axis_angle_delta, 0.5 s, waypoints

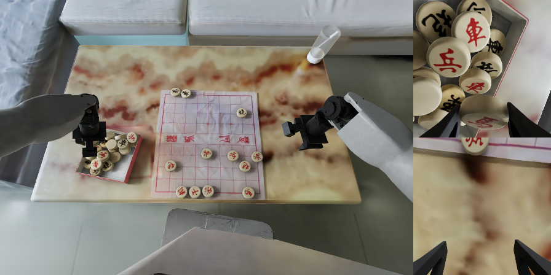R 468 -225 139, -8 13 -99, 97 23 -4, 67. L 364 541 88, -25 33 -91, -34 85 40, 45. Base. Head 8 68. Camera 154 66 822, 37 5 -93, 15 -99 0

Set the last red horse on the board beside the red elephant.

right position: 0.0 0.0 0.0; rotation: -0.44 0.61 0.66 0.1; gripper: 6.8
left position: -5.1 -14.0 1.0; rotation: -0.40 -0.27 -0.88 34.2; gripper: 4.1
base: 0.0 0.0 0.0
